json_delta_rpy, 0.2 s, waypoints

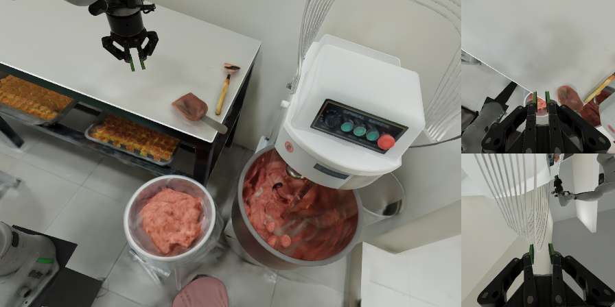R 521 -543 1195, 34 94 7, -91 31 27, 38. L 508 330 941, 10 -1 -99, 56 -82 6, 22. Camera -14 7 1423, 56 0 -83, 24 -96 16

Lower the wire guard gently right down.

{"right": {"position": {"x": 5.5, "y": -0.6, "z": -5.8}, "rotation": {"roll": 1.5, "pitch": 2.2, "yaw": -1.0}}, "left": {"position": {"x": -0.1, "y": -0.3, "z": 0.0}}}
